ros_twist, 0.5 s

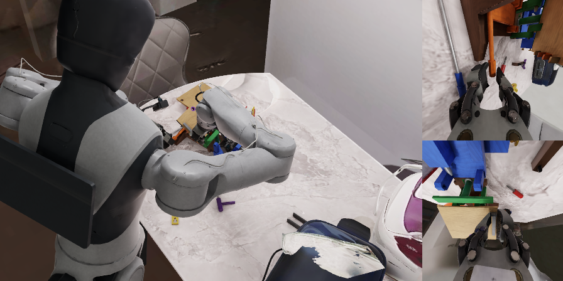R 452 -5 108, 19 34 -92, -98 15 -15, 11. L 436 107 42, 25 -74 -62, -20 -67 72, 15. Camera -613 -669 1398, 60 35 -72, 50 -87 0

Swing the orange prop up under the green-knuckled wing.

right_twist: {linear: {x: 0.000, y: -0.004, z: 0.000}, angular: {x: 0.11, y: -0.01, z: 0.01}}
right_gripper: {position: 0.000}
left_twist: {linear: {x: -0.011, y: -0.019, z: 0.052}, angular: {x: -0.22, y: 0.03, z: -0.03}}
left_gripper: {position: 0.013}
